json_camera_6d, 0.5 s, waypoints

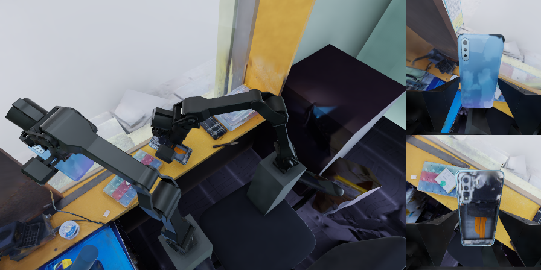R -124 41 905, -38 43 82, 36 -75 56, 71. L -383 53 661, -48 27 83, 48 -71 51, 72. Camera 903, 0 -58 -82
{"right": {"position": [-0.124, 0.041, 0.905], "rotation": [-0.853, -0.505, -0.130, 0.356, -0.745, 0.564], "gripper": 0.071}, "left": {"position": [-0.383, 0.053, 0.661], "rotation": [-0.731, -0.648, -0.213, 0.484, -0.713, 0.508], "gripper": 0.072}}

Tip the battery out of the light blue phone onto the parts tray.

{"right": {"position": [-0.066, 0.022, 0.986], "rotation": [-0.750, -0.572, 0.333, 0.661, -0.617, 0.427], "gripper": 0.060}, "left": {"position": [-0.382, 0.053, 0.661], "rotation": [-0.731, -0.648, -0.214, 0.483, -0.713, 0.507], "gripper": 0.069}}
